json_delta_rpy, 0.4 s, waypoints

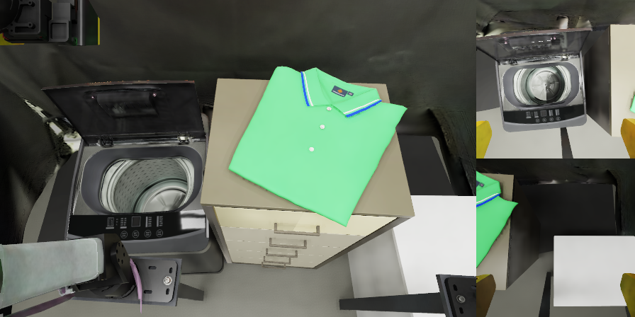R 261 -365 309, 49 -2 -87, 5 -100 5, 94. L 276 387 324, 49 1 -87, 2 -100 1, 94. Camera -33 108 581, 46 5 -89, 6 -100 -3

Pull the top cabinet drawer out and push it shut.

{"right": {"position": {"x": -57.9, "y": 76.8, "z": -29.8}, "rotation": {"roll": -12.9, "pitch": -7.5, "yaw": 10.3}, "grip": 0.89}}
